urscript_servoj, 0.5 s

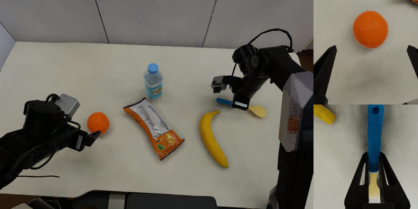R joints 10 134 -111 70 1 -62, 380 -252 18, -1 1 -100, 96 -29 -1, 14. L joints -25 75 -47 26 3 -4, 234 229 123, 58 -21 -79, -35 -94 -1, 96. Camera 56 10 665, 43 2 -90, 5 -100 0
servoj([0.1689, 2.3305, -1.9405, 1.2183, 0.0118, -1.0759]) # right
rq_move(218) # right
servoj([-0.4413, 1.3116, -0.8211, 0.4509, 0.0444, -0.0635]) # left
rq_move(3) # left

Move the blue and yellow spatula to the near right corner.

servoj([0.1068, 2.0820, -1.6798, 1.1914, 0.0107, -1.1379]) # right
rq_move(255) # right
rq_move(0) # left
